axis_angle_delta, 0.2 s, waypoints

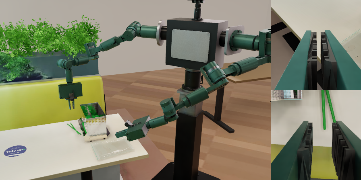R 423 -670 138, 2 1 -100, 86 -51 1, 16. L 625 -88 210, 30 -84 -45, -94 -34 0, 5. Base. Camera 1567 703 896, -76 -55 -34, -59 81 0

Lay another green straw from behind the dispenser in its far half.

right position: -0.1 -2.0 -5.8; rotation: -0.02 -0.04 1.00 2.0; gripper: 1.7
left position: 0.0 0.0 0.0; rotation: 0.18 0.95 0.25 0.1; gripper: 0.3
base: 0.0 0.0 0.0
